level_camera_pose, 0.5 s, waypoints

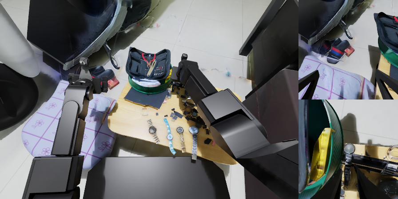R 150 574 461, -8 93 36, 98 14 -13, 25. L -252 463 381, -10 54 84, 99 16 2, 99. Base. Camera 626, 0 86 51, 100 0 0
R537643365492593536598514487025 L437616345490554584599516502099 B500500500

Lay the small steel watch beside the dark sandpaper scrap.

R538650366493594535598513485025
